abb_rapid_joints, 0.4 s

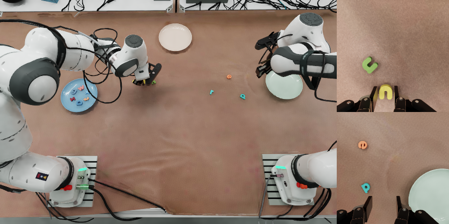R joints 13 -4 2 -144 -1 140 -9, 442 -404 155, 0 1 -100, 41 -91 -1, 44. L joints -15 32 -18 -118 21 148 72, 483 193 17, 0 0 -100, -85 53 1, 31. Camera -36 52 1027, 32 1 -95, -1 -100 -1
T_ROB_R: MoveAbsJ [13.3,-4.2,1.6,-143.6,-0.7,140.2,-8.9], vmax, fine, tool0;
T_ROB_R: g_MoveTo 43.9;
T_ROB_L: MoveAbsJ [-15.0,32.4,-18.4,-117.9,21.1,147.7,71.8], vmax, fine, tool0;
T_ROB_L: g_MoveTo 31.1;

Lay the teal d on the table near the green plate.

T_ROB_R: g_MoveTo 43.8;
T_ROB_L: MoveAbsJ [-10.2,24.4,-22.5,-120.1,13.8,141.2,73.1], vmax, fine, tool0;
T_ROB_L: g_MoveTo 30.6;
